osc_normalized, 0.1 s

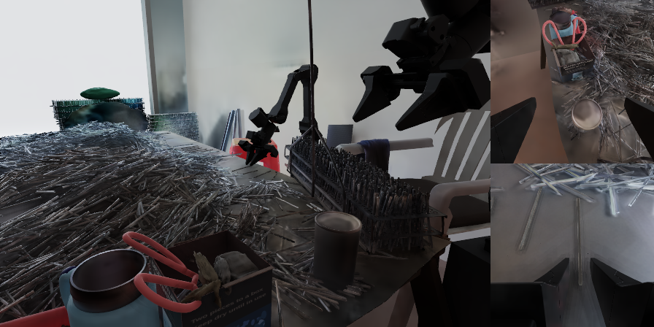R 342 -306 16, 58 37 -72, 53 -85 -1, 20. L 351 446 283, 75 2 -66, 2 -100 0, 86. Camera 641 804 332, -24 -93 -27, -97 25 0

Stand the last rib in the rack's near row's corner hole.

[-0.001, 0.002, -0.006, 0.000, 0.000, 0.000, 0.54, 0.000, 0.000, 0.000, 0.000, 0.000, 0.000, -1.00]
